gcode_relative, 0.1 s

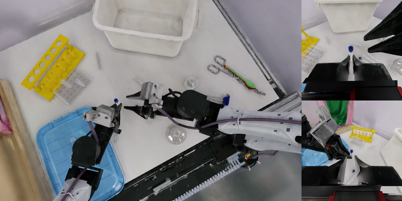R 280 -19 168, 62 78 -5, 78 -62 2, 27. L 303 21 102, 67 -72 -19, -73 -69 3, 10. Camera 141 -27 741, 19 -9 -98, -47 -88 -1

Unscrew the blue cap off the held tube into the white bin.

T1 G91 G1 X0.0 Y0.0 Z0.0 A0.1 B0.2 C0.0 S28.3
T2 G91 G1 X-0.5 Y0.1 Z-0.3 A0.0 B0.0 C0.0 S0.0
